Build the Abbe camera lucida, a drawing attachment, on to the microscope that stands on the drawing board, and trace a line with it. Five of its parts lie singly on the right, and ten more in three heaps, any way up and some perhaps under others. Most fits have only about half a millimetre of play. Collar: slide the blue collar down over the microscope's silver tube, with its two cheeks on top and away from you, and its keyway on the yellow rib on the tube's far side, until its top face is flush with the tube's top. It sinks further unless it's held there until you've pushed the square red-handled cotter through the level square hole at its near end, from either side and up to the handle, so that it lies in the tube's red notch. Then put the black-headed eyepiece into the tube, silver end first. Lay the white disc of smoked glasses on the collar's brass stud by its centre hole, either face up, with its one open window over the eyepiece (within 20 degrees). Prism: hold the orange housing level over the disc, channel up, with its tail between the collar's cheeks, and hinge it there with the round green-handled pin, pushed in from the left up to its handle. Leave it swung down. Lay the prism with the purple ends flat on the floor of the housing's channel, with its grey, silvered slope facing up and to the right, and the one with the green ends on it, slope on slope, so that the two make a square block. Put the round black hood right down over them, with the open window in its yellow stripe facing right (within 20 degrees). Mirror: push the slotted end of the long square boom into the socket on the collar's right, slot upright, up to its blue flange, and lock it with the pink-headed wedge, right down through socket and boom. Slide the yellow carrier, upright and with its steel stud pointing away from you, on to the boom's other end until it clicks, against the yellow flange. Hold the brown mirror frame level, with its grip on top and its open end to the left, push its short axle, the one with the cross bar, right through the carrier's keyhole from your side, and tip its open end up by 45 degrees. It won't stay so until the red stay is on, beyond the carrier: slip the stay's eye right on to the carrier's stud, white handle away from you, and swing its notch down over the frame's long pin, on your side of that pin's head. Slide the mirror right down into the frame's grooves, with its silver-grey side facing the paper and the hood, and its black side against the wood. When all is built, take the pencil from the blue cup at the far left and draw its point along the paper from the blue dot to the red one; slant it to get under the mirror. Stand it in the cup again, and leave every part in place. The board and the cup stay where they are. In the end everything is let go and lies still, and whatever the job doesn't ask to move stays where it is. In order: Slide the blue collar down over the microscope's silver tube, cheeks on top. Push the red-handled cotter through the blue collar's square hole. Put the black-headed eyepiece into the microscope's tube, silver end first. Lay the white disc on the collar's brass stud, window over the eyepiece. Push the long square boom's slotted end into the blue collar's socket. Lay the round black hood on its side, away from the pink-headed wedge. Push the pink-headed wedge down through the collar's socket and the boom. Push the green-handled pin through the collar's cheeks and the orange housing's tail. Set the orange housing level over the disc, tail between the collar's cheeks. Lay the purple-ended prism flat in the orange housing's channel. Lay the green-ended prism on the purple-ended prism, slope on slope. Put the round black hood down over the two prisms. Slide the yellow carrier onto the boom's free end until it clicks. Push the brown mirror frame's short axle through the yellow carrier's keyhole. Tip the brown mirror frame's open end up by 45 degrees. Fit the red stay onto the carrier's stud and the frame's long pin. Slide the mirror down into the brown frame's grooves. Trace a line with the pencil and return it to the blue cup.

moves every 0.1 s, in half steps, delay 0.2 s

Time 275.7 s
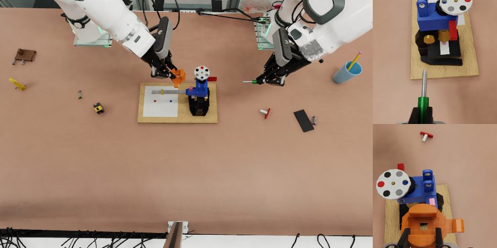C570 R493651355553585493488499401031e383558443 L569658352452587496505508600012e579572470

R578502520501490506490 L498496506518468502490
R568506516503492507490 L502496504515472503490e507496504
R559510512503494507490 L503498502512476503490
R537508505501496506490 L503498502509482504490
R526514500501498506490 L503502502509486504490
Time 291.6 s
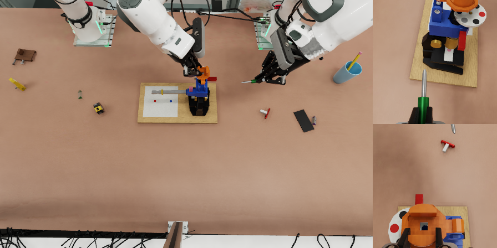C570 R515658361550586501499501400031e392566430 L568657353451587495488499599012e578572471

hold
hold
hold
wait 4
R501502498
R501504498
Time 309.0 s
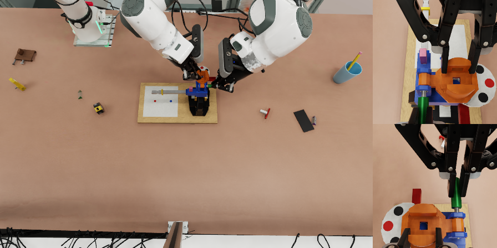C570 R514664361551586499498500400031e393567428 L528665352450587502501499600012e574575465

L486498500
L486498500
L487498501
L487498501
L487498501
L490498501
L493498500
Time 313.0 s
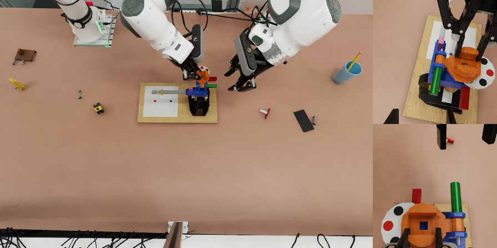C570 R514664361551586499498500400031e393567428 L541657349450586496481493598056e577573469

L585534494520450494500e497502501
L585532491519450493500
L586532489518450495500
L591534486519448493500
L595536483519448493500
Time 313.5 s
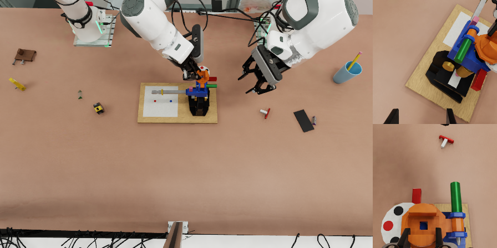C570 R514664361551586499498500400031e393567428 L556662349452587493452481586056e577573468

L596536484519448493500
L592534484517452492500
L581530486517456492500
L568526487514464493500e495504478
L547520490510476492500e498502484
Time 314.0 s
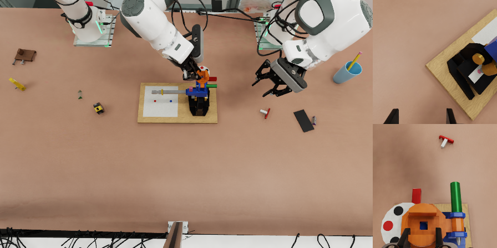C570 R514664361551586499498500400031e393567428 L572667347456589489428472564056e576574466

L539520492509480494500
L533518493508482496500
L533518493508482496500
L533518493508484496500
L532518495508486496500
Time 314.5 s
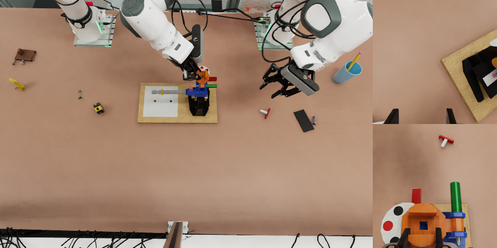C570 R514664361551586499498500400031e393567428 L579669345459590487419471550056e576574465

L530518494508486496500
L530518494508486496500
L528518494506488494500
L520518494505492496500
L515516495503494495500
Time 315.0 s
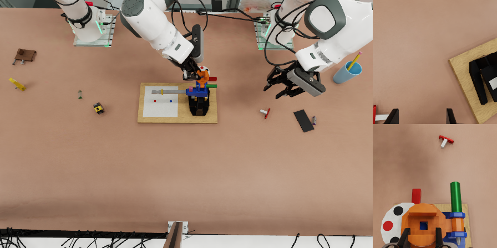C570 R514664361551586499498500400031e393567428 L583670345460591486415469542056e576574463

L511516498503496495500
L509516497503498495500
L509514497
L509514497
L508512496
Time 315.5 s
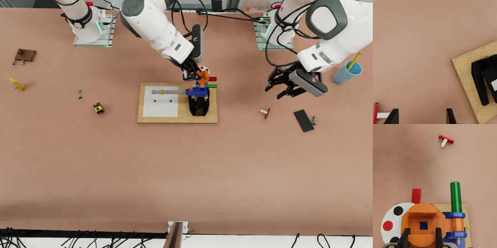C570 R514664361551586499498500400031e393567428 L585670345461591486414469540056e575574463

L505508496
L501502496
L499498494
L498494496
L498494496
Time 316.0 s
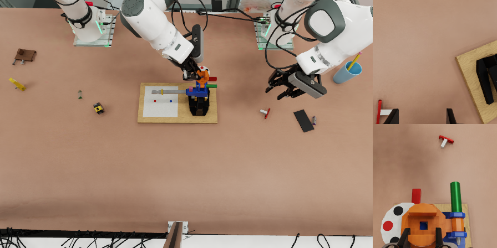C570 R514664361551586499498500400031e393567428 L586672345462592487413470539056e575574462

L497496498
hold
hold
hold
L526508498507484500500
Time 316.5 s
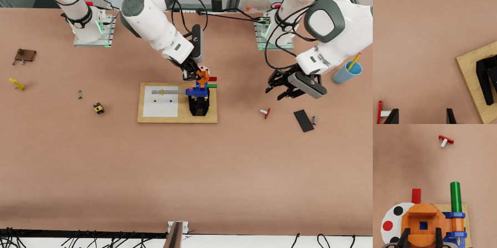C570 R514664361551586499498500400031e393567428 L586672344463592487413470540056e575574461

L552518494512470500500
L573526491516458498500
L585530491517454499500
L585534494518452498500
L583534495518452498500
L581534493518452498500e506502454
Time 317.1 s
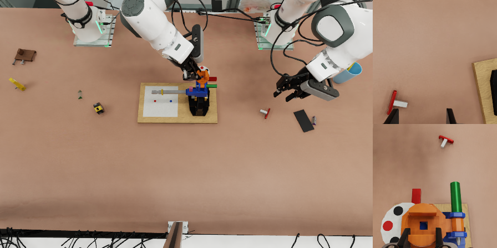C570 R514664361551586499498500400031e393567428 L596675342466593487407469517056e575575456

L579534492518452498500e509502451
L579534490517452497500
L575532487516452498500
L575534485516452498500
L576534486516452498500
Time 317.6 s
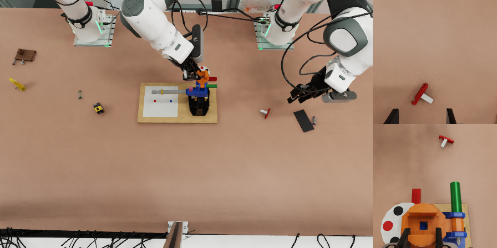C570 R514664361551586499498500400031e393567428 L613681341472595488406471482056e575576446

L576536486517452497500
L576536486517454497500
L575538485517454497500e516518432
L575538485517454497500
L573540483517454497500
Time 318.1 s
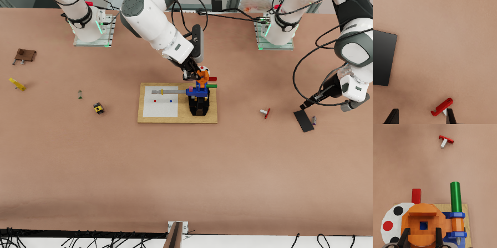C570 R514664361551586499498500400031e393567428 L629689340477597491417476450056e577579434

L571540482517452497500
L569542483517452497500
L567544482517454497500
L563548484518454498500
L554546483516458498500
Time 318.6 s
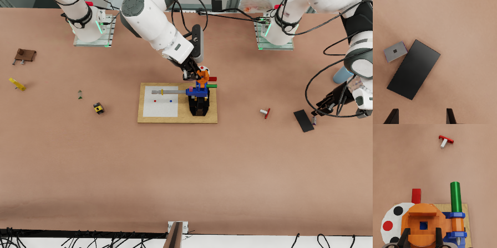C570 R514664361551586499498500400031e393567428 L644698339481598496438485423056e581584421

L538534482510468499500
L528528480507474500500
L517522478504478501500
L511518476503480502500
L507516476501482503500
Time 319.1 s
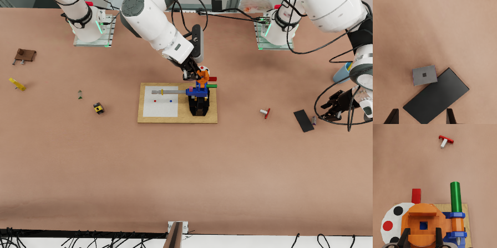C570 R514664361551586499498500400031e393567428 L655706339484599503459496409056e585591410

L502508475498488503500
L500506474496490502500
L498504474495490504500
L496504473495490504500
L498506474495490504500
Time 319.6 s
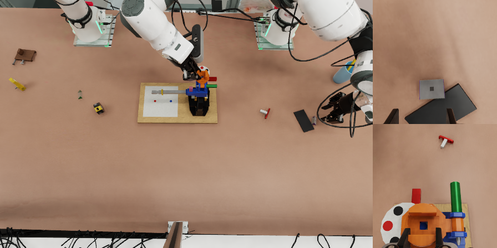C570 R514664361551586499498500400031e393567428 L659711339485599506468501405056e586595405

L499504473495490504500
L494500472495494504500
L492496473493496503500
L487492472492498504500
L483492475492500504500
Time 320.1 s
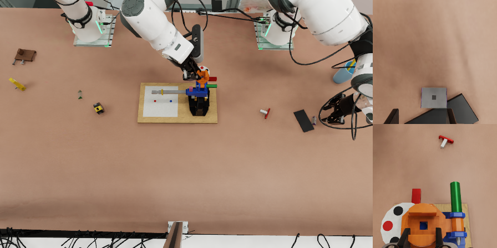C570 R514664361551586499498500400031e393567428 L661713339485599507474503403056e588597403

L483490475492500504500
L483490475492500504500
L487492480493500503500
L493494488
L498494496
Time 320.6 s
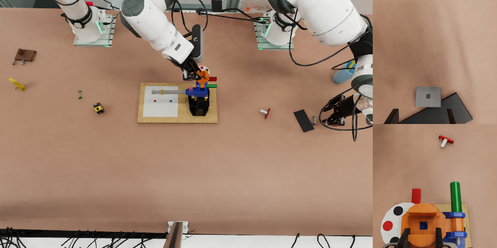C570 R514664361551586499498500400031e393567428 L660713337483598505475501403056e588597403

L500496500
L502496501
hold
hold
hold
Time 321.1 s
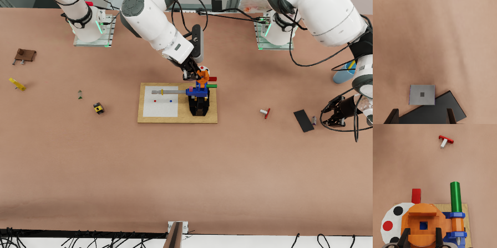C570 R514664361551586499498500400031e393567428 L660712335483598504476500403056e587597403

hold
hold
hold
hold
hold
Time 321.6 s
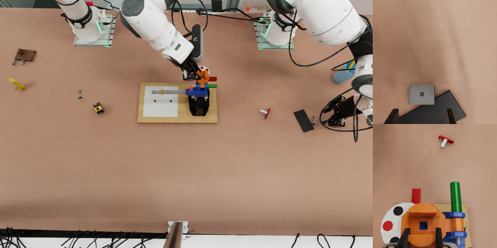C570 R514664361551586499498500400031e393567428 L660712335483599504475500403056e587597403

hold
R500500500500500500514 L498510506
R500500500500500500512 L496518507
R500500500500500500512 L495530508
R500500500500500500508 L492542512
R496490502 L492548512
R492482502 L496548509
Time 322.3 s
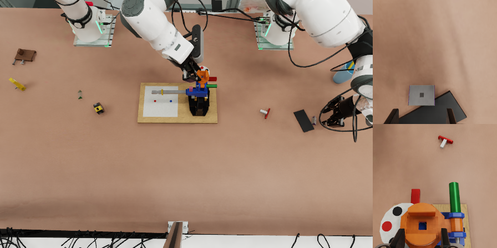C570 R515664360551586499498500400043e393567428 L659713335483598504475499403056e586598403

R477466502 L498546506
R463454505502498504500 L501544503
R433452511501498510513 L502538501
R408454516502498516513 L503534499
R389472520501498520512 L506524499
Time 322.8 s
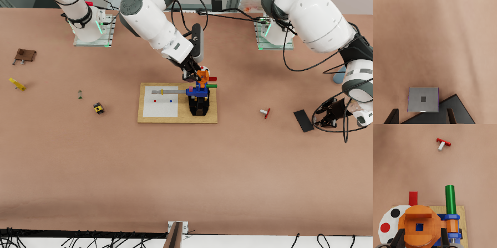C570 R514662359551586498498499400043e392566429 L657721337483598505474500403056e585602402

R376494528499498523500 L506516499
R376510531498498525500 L505512496
R375522533499498528500 L503508495
R374526532497496529500 L503508495
R369528529496496531500 L503508495
